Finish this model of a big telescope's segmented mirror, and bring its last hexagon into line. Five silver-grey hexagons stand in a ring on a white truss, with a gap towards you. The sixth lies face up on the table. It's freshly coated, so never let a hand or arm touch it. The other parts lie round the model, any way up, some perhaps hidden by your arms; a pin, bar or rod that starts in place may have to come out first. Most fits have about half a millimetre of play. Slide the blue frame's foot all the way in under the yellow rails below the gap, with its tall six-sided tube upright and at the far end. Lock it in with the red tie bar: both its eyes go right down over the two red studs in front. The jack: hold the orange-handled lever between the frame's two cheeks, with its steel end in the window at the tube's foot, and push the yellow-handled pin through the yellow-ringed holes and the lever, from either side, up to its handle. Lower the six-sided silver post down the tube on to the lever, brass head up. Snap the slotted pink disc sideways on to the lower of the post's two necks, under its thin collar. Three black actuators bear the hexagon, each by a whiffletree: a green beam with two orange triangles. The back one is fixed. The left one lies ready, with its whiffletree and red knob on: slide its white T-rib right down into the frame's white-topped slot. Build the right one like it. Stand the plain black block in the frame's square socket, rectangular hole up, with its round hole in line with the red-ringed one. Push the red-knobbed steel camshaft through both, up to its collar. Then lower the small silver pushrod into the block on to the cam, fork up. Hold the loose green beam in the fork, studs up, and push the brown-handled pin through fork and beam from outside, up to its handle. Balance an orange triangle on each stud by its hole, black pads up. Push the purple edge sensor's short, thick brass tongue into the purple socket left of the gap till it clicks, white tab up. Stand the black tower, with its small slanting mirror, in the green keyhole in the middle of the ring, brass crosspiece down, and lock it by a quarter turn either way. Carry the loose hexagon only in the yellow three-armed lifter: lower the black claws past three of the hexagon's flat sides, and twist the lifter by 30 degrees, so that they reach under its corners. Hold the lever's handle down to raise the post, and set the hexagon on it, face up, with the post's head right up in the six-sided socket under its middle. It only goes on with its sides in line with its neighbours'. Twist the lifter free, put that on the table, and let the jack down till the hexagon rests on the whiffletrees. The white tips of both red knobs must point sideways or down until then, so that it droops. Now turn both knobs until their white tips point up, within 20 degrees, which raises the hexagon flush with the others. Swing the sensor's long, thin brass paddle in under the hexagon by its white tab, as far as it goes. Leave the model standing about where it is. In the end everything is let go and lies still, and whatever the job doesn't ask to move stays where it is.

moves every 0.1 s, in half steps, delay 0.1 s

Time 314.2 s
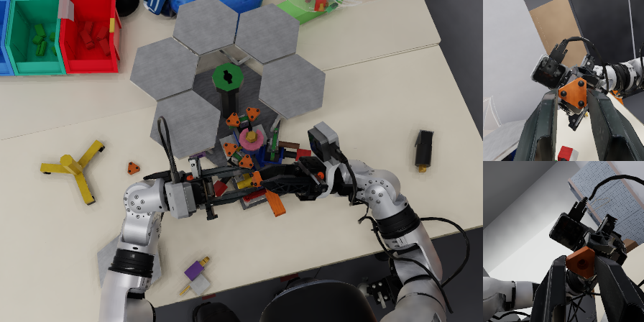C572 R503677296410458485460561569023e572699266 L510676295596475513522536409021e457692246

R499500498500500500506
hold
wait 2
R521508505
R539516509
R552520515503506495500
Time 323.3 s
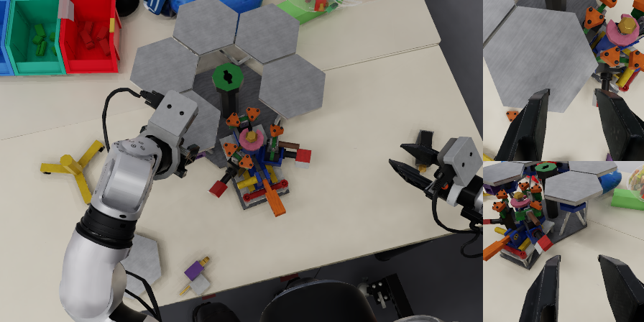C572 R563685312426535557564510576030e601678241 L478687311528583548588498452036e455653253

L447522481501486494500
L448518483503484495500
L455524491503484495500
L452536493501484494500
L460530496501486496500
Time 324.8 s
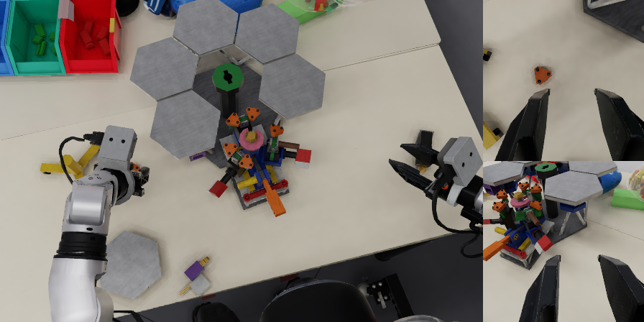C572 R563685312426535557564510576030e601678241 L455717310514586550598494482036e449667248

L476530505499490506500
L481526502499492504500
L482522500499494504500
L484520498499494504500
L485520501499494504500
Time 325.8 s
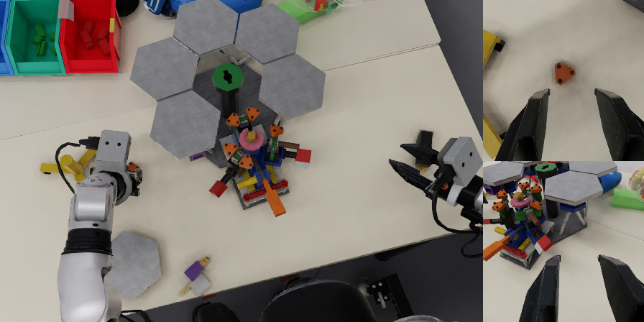C572 R563685312426535557564510576030e601678241 L450724312507586550599499489036e450670250

L495506497
L495506497
L497506497
L499504498
hold
hold
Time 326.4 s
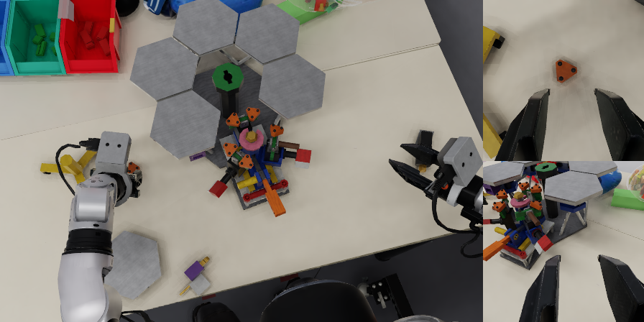C572 R563685312426535557564510576030e601678241 L449725311506587550599499489036e450671249

hold
hold
hold
L499504496513496499500
L498508493525494498500
L508500500528496494500
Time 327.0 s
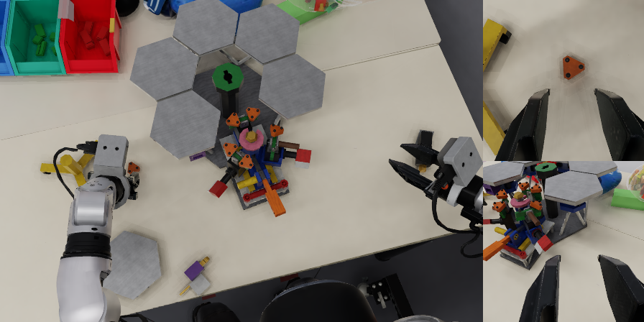C572 R563685312426535557564510576030e601678241 L447728309503584555600501493036e449673245

L512488509534498494500
L507490506538494495500
L505490503532496497500
L509480513521498497500
L505480514511500498500
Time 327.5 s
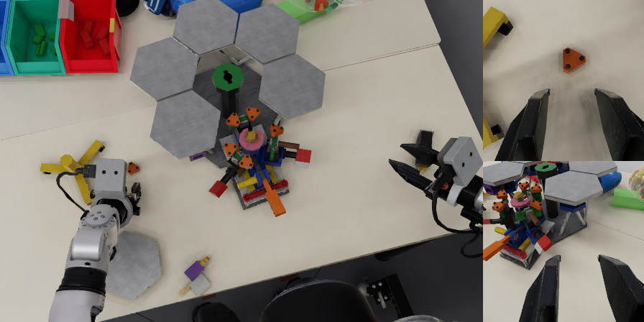C572 R563685312426535557564510576030e601678241 L448728310503572569600500495036e446677237

L501492504
L500494502
L501494502
L501496502
hold
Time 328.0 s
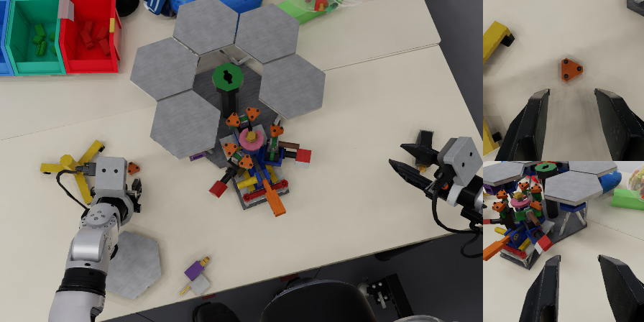C572 R563685312426535557564510576030e601678241 L448727310503571570600500495036e446677237

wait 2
L501510513
L503520521
L502526525
L499522512
L498518510
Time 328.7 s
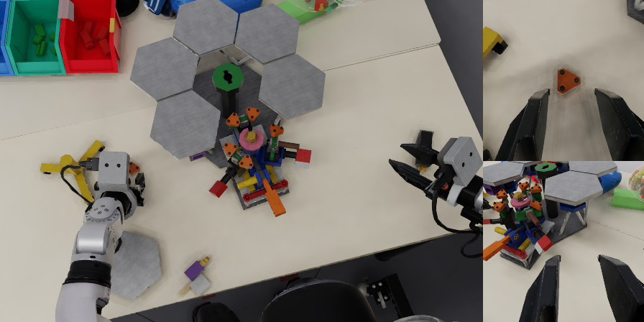C572 R563685312426535557564510576030e601678241 L449730314504571571600498497036e448679240

L499516512
L503516513
L500516510
L502514509
L503514511
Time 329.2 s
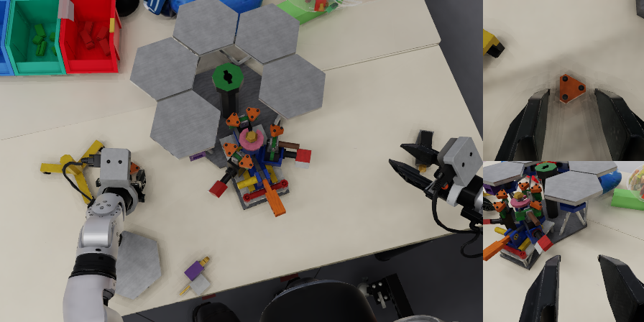C572 R563685312426535557564510576030e601678241 L449733317504571571600498497036e449681243

L503516511
L501512506
L500508502498502501464
L502504500498502501464
L504504501500502502479
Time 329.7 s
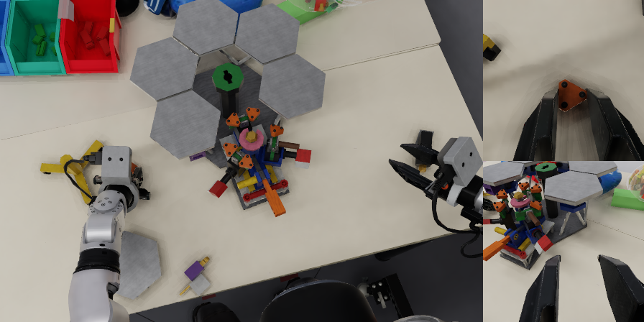C572 R563685312426535557564510576030e601678241 L449734318503571571600498497021e451682245

L506504499498502501480
L506504499498502501480
L506504499
L504504499
hold
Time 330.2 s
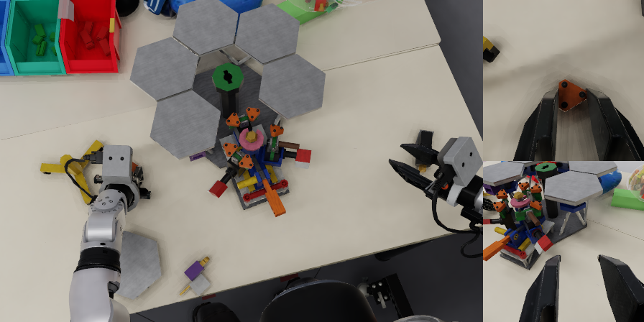C572 R563685312426535557564510576030e601678241 L449734318503571570600499497021e451681245

hold
hold
L503480497
L503456495498502500490
L524434477493512494490
L540422462489522487490
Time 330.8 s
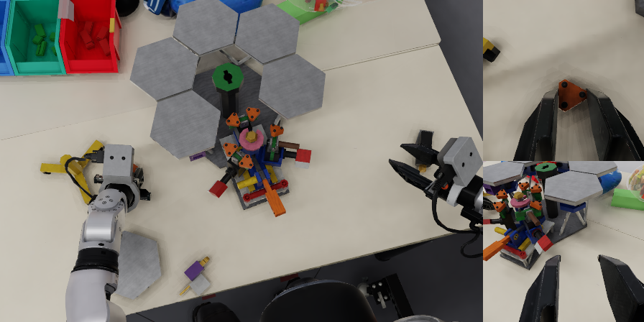C572 R563685312426535557564510576030e601678241 L450729316505573568600500494021e449678243

L564418450487530485490
L581416448487534485490
L592412452490536489490
L596412460493536494490
L591422466498534500490
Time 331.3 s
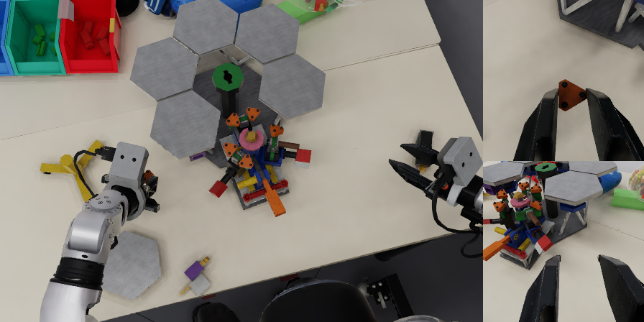C572 R563685312426535557564510576030e601678241 L466711305526578557595491469021e445667240

L581430470499530504490
L577442480501526504490
L575452487501524502490
L568464492502522500490
L564466507505518495490
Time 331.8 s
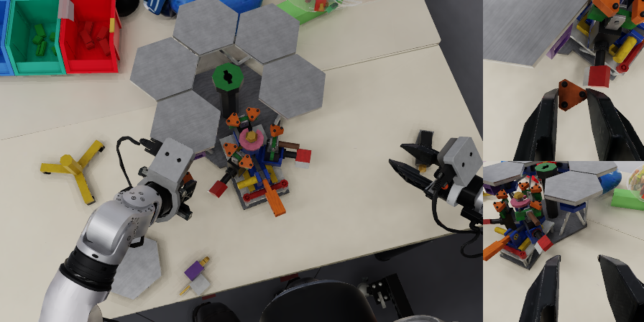C572 R563685312426535557564510576030e601678241 L485699301535579550585495448021e448662246

L567464520506516491490
L571462528507516487490
L568470533509512490490
L568478535508512492490
L569480539510510494490
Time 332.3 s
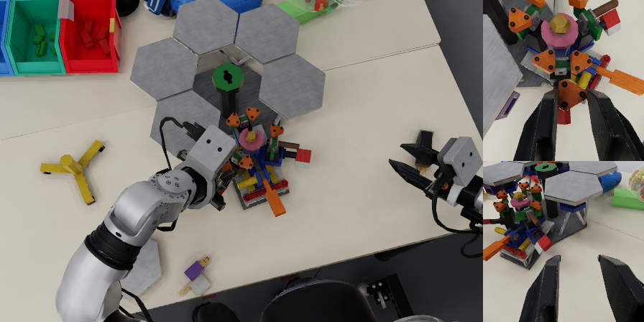C572 R563685312426535557564510576030e601678241 L501694305546575547577493436021e453662253

L540484528507504496490
L533494526507502498490
L535500527509502498490
L540500528511504498490
L533498526509502498490
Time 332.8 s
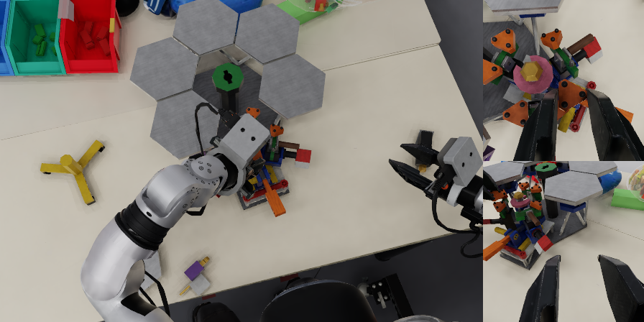C572 R563685312426535557564510576030e601678241 L511694309549573547573495431021e459662260

L525496525508500500490
L518498519506500499490
L511502515
L509502513
L512504511
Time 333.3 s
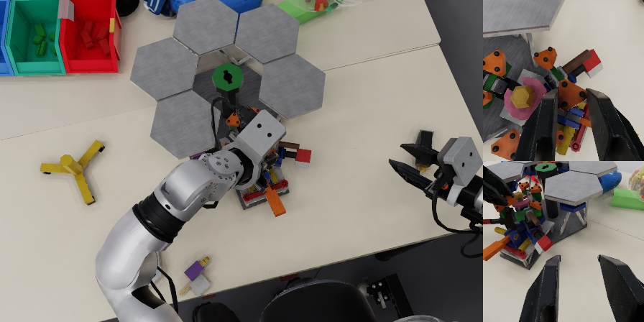C572 R563685312426535557564510576030e601678241 L516696312549572548571498430021e463664263

L510508511503500497490
L509508513
L506504510
L502498507
L501496504
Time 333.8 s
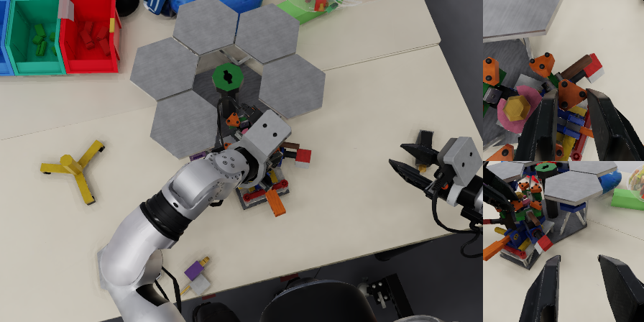C572 R563685312426535557564510576030e601678241 L517698313549572549571499430021e464665264

L501496504
L501496504
L501496506
L501494504
L501496502
L502496500
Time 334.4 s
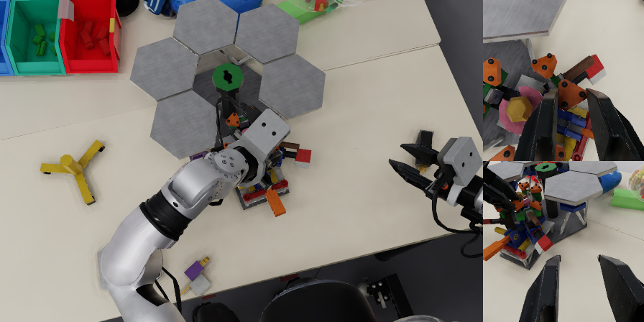C572 R563685312426535557564510576030e601678241 L516698314550571550572498431021e464665264

hold
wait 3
L500504500500500502490
L498506500497502503490
L498510500
L496512499
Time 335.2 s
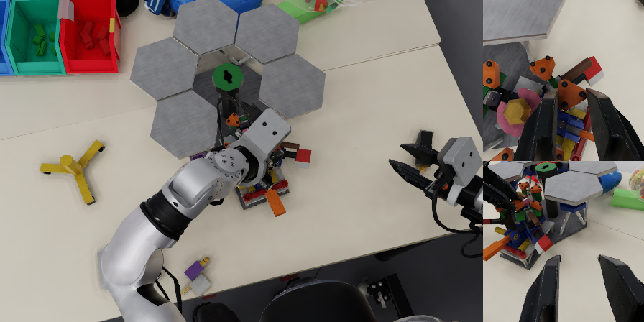C572 R563685312426535557564510576030e601678241 L517698314550571548571497430021e464665264

L498510500
L498512500
L498514500
L498516500
L498512500
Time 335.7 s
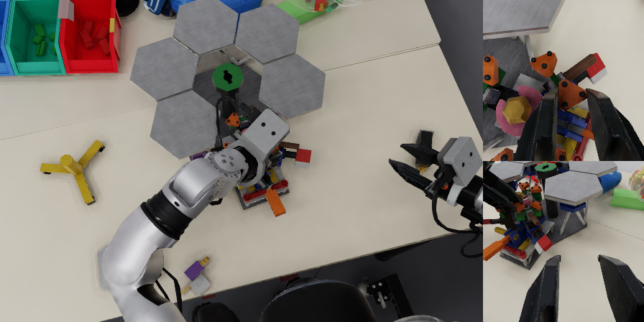C572 R563685312426535557564510576030e601678241 L517700314550572549572498430021e464666264

L499508498
L500504498
L499504498
L498504500
L498504500
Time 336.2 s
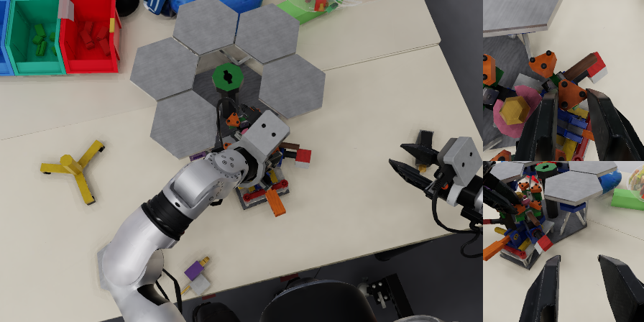C572 R563685312426535557564510576030e601678241 L517700314550572549571498430021e464666264

L498504500
hold
hold
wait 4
L500500500500500500514
L500500500500500500506
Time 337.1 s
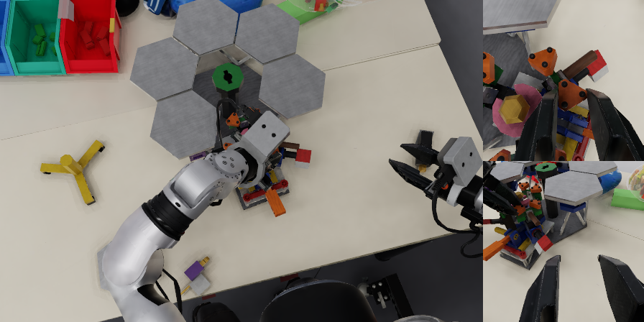C572 R563685312426535557564510576030e601678241 L517701314549572548571498430023e464666264

hold
hold
hold
hold
hold
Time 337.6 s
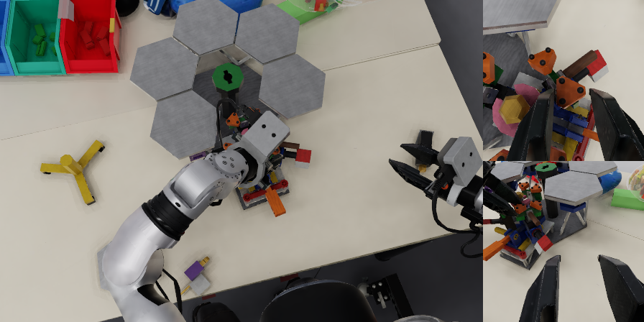C572 R563685312426535557564510576030e601678241 L516701314549572549571499430027e463665263

L488484489
L479468478
L478462474503508503500
L488464472506516508500
L493480478513526515507
L494490482516530520507
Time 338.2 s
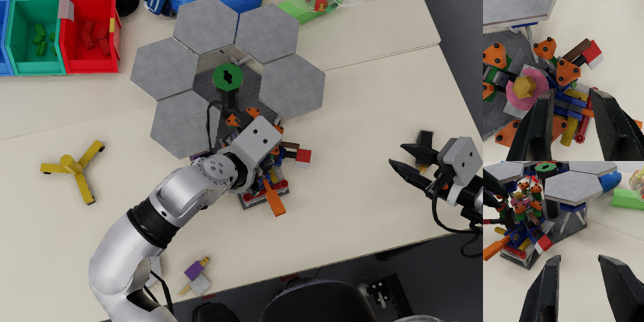C572 R563685312426535557564510576030e601678241 L512695309549573547566504425030e460662261

L495500486517534523500
L497500489519536523500
L495502488520536521500
L495502488520536521500
L495502488518538519500
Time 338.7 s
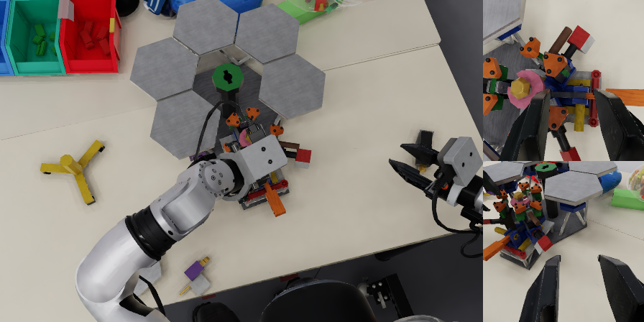C572 R563685312426535557564510576030e601678241 L510696306550575543541523412034e457659258

L495502488519540517500
L495504488517540514500
L495504486517540514500
L494504484517540514500
L492506484517542514500
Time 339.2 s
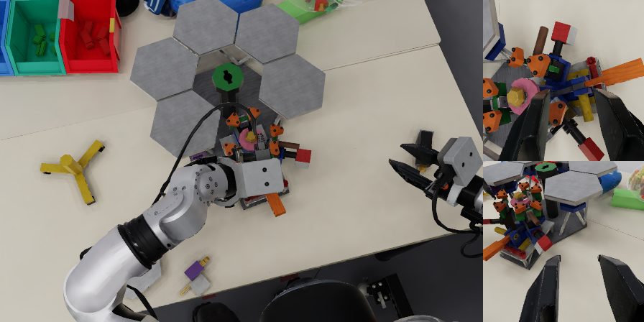C572 R563685312426535557564510576030e601678241 L508697303554576537510537408034e454658255

L490510481515542514500
L488512481514542512500
L486512482514540512500
L484512480514542512500
L481514477514542512500
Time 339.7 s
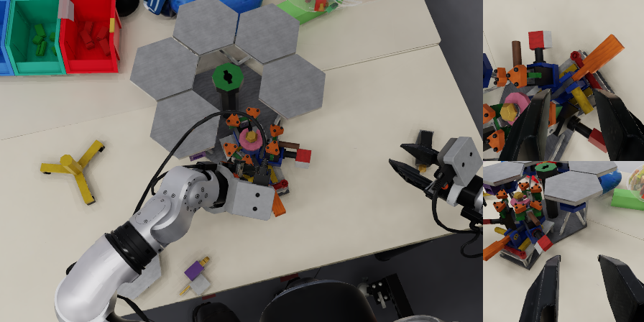C572 R563685312426535557564510576030e601678241 L506699299557578527476547415034e452659251

L479516474515540514500
L478516472517538516500
L478516470517538516500
L480516471516538518500
L484516473516538518500
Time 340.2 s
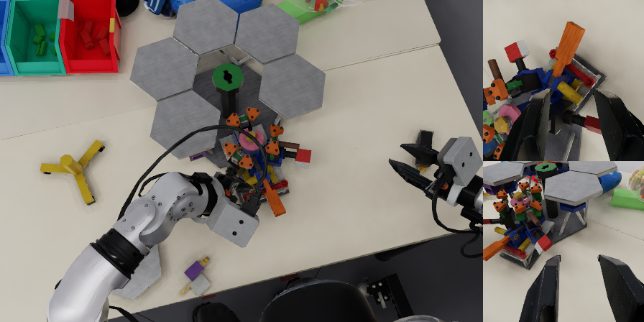C572 R563685312426535557564510576030e601678241 L501702294555581520448552433034e450660248

L485516478514538518500
L485518478513538515500
L483520477513540514500
L481522477513540514500
L476524473513538514500
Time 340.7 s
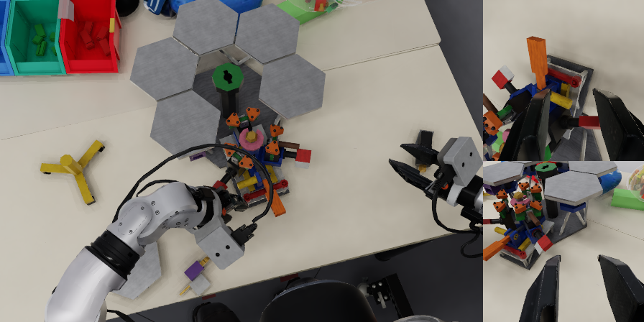C572 R563685312426535557564510576030e601678241 L498705289549586514424550460034e449660247

L472526471513538514500
L467528465515538514500
L465528465517538514500
L462530462517538516500
L463532458514540518500
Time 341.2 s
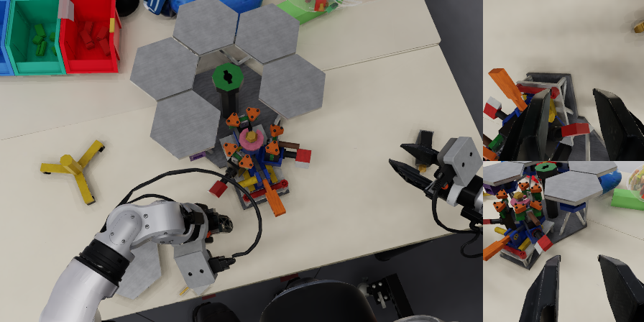C572 R563685312426535557564510576030e601678241 L490711283542590512411543489034e447661243

L461532458514538518500
L461530458514538518500
L464528462514540518500
L469524466514538518500
L479516478509526513500
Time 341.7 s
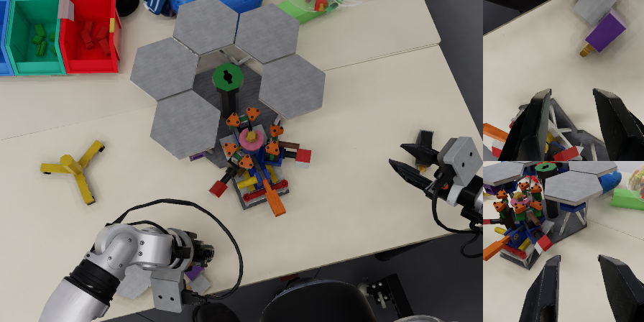C572 R563685312426535557564510576030e601678241 L482717275533594510407530521034e445662237

L480512481509524513500
L484512482507526512500
L486512482506524510500
L487510485506524510500
L487508485507524512500
